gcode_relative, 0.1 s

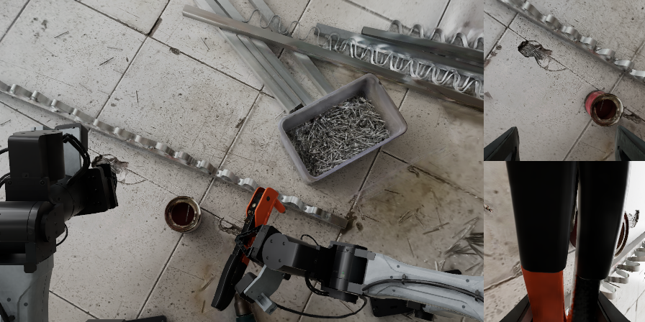R 147 25 111, 30 62 -73, 49 55 67, 37. L 276 262 288, 36 -10 -93, -2 -99 10, 66. Camera 109 42 1049, 21 -3 -98, -15 -99 0

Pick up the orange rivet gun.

T1 G91 G1 X0.8 Y2.4 Z0.3 A0.6 B-0.8 C1.2 S0.0
T2 G91 G1 X-0.7 Y-7.5 Z-2.4 A-0.5 B0.9 C0.1 S64.9
